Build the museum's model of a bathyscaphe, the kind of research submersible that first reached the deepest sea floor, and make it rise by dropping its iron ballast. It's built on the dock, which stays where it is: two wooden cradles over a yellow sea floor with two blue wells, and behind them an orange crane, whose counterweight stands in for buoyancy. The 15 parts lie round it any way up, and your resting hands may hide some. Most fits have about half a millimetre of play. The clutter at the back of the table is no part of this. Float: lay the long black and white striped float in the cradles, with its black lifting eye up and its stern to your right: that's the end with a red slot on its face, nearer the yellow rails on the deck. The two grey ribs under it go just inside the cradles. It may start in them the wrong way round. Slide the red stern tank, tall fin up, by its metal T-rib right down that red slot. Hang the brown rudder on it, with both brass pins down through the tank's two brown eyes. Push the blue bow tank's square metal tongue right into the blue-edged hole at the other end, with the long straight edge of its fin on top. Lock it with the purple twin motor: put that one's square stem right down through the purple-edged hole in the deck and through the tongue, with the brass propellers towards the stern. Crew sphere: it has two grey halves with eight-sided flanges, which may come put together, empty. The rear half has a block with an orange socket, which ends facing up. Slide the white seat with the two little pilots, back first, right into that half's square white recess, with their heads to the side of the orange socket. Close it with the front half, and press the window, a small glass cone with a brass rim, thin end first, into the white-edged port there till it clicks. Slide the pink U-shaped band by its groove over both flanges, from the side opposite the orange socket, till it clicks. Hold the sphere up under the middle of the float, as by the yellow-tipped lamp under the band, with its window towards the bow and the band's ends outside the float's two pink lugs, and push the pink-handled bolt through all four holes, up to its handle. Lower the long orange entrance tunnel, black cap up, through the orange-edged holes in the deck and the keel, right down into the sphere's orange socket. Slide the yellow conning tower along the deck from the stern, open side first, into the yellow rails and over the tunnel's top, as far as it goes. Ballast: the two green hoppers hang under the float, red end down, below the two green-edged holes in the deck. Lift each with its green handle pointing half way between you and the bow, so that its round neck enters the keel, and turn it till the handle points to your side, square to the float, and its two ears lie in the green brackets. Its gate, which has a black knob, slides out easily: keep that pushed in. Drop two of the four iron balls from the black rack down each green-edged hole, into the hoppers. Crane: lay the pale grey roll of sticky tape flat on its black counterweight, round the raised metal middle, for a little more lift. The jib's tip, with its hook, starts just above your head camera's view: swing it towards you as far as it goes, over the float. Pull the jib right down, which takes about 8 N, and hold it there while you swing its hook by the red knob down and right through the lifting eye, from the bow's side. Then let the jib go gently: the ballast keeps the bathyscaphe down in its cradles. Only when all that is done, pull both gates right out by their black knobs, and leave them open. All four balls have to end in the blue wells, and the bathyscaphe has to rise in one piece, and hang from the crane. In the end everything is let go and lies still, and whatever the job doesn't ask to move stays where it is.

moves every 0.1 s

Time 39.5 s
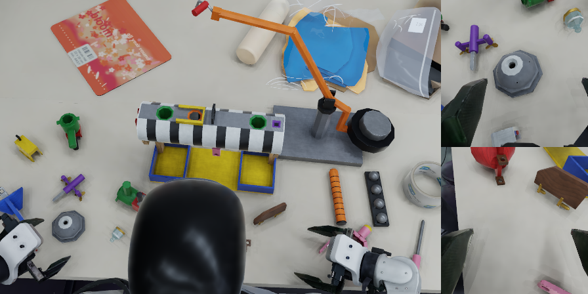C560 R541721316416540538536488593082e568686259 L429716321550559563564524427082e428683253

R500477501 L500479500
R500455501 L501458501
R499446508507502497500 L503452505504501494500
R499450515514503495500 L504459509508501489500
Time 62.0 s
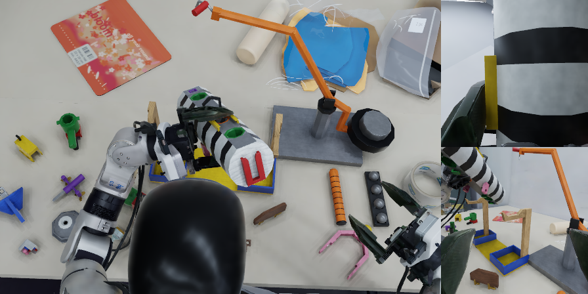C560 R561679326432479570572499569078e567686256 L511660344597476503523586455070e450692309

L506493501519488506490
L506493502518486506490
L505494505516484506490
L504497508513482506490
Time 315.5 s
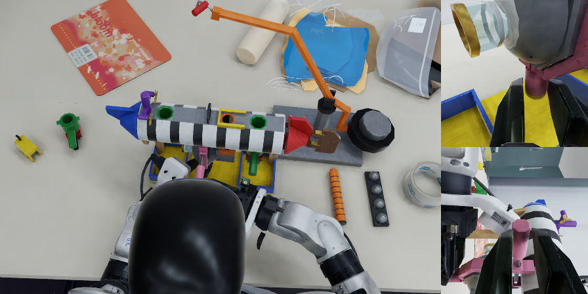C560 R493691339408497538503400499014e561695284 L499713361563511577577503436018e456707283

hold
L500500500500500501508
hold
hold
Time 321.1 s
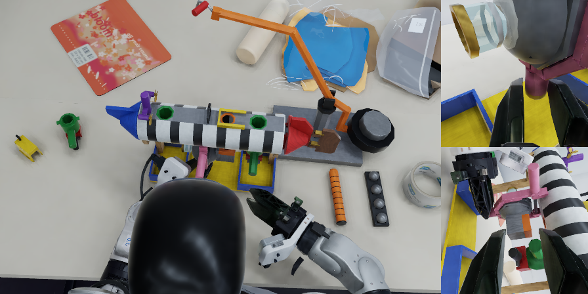C560 R518699336422499563517403520026e567690266 L499713361563512577577504437018e456707283

R535506486488515509500
R535507483488514510500
R534507481487513511500
R532508482486511511500
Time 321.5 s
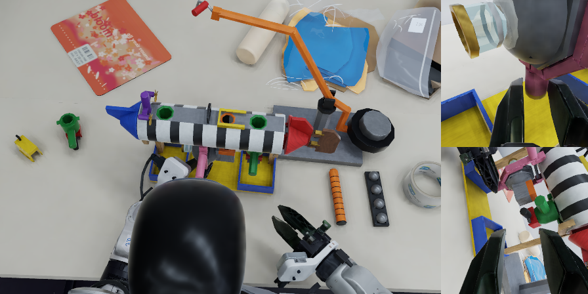C560 R529702329434502575533411531026e567684254 L499713361563512577577504437018e456707283

R531509484485511511500
R528510489484511510514
R525511492483512509514
R522513498483512508507
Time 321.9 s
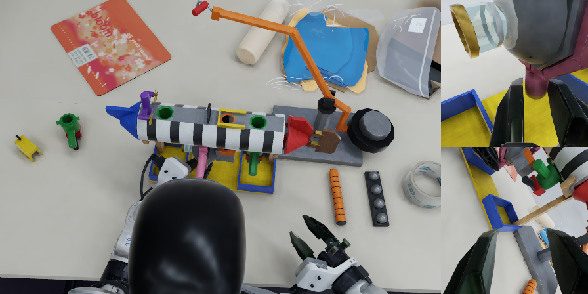C560 R538706325444510582548423542039e568679249 L499713361563512577577504437018e456707283

R520513502483513508500
R518513505482513507500
R516515506481514507500
R515515508482514507500
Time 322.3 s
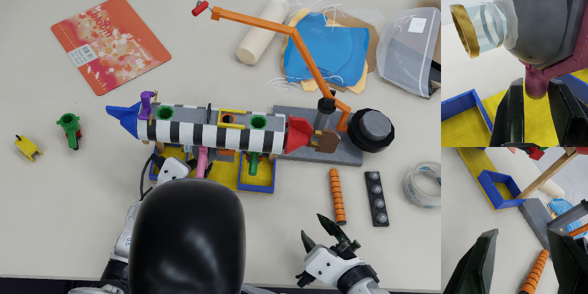C560 R544709327456521587562436546040e569676248 L499713361563512577577504437018e456707283

R515515508482515506500
R514514508482515506500
R514513509482515506500
R514513509482515505500
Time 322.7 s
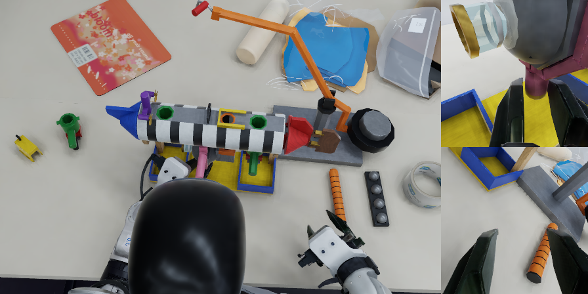C560 R548712330468534588574450546040e570675249 L499713361563512577577504437018e456707283

R514512508483515505500
R514511507483516505500
R515510507483516505500
R515510505483516505500
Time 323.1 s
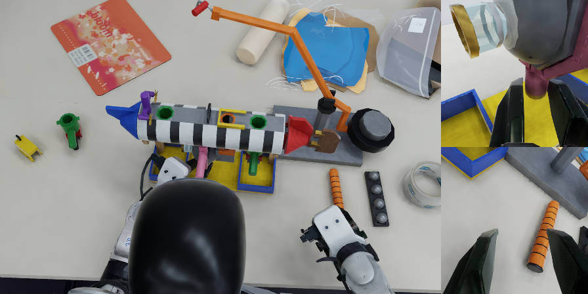C560 R552715335482550585586466538040e572676254 L499713361563512577577504437018e456707283

R515510503483516505500
R515509501482516505500
R515508499482516505500
R516507496482516505500
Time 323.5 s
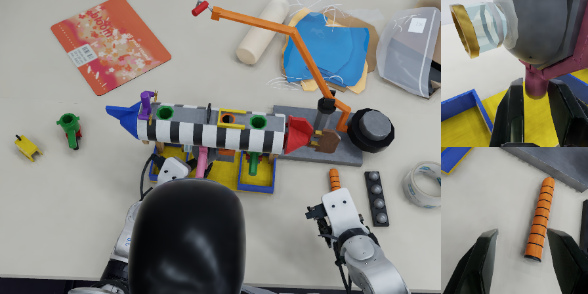C560 R555717337492565576594480527040e574678261 L499713361563512577577504437018e456707283

R516506494482516506500
R517504490482515506500
R516503488482514506500
R513502490487510503500
